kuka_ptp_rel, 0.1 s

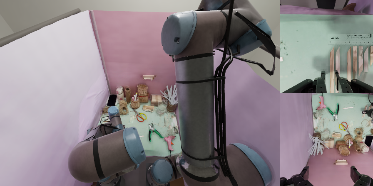R joints -73 -77 -48 -120 81 18, 370 -237 720, 46 -2 -89, 3 100 -1, 88. L joints -68 -82 -147 -42 90 27, 325 155 37, 0 0 -100, 8 100 0, 22. Camera -127 -34 987, 70 0 -71, 2 -100 1

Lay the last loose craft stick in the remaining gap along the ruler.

R: GRIP(87.6)
L: PTP_REL {A1 -0.61, A2 0.01, A3 0.10, A4 -0.08, A5 0.00, A6 0.72}
L: GRIP(22.4)
